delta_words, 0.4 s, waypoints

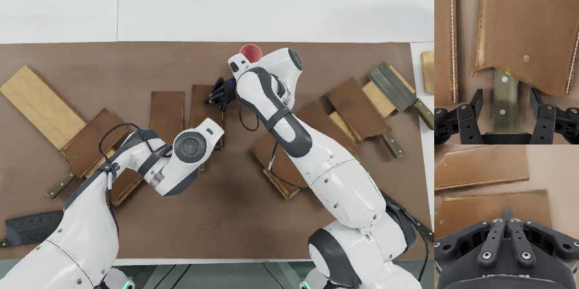R -37 835 259, -71 69 -12, 2 20 98, 1. L -64 841 88, -1 100 9, 100 1 6, 63. Camera 860, 0 99 12, 100 0 0

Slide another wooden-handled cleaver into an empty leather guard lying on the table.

R right 3 up 26 tipaway 0 close 1 L left 6 up 42 near 9 tipnear 1 open 1
